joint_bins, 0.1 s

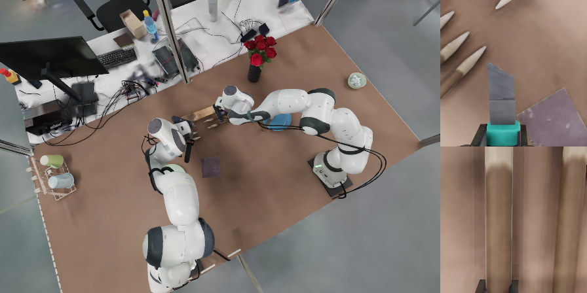R joints 38 44 -3 -91 2 133 -53, 559 -129 21, -3 -3 -100, 100 -7 -3, 18. L joints 70 -25 -96 -123 -50 122 52, 465 191 224, -3 -30 -95, -75 -62 22, 26. Camera 56 210 1343, 26 -14 -96, -46 -89 0

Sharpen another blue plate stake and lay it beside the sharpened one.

128 128 128 128 128 129 128 1 128 128 128 128 128 128 128 0
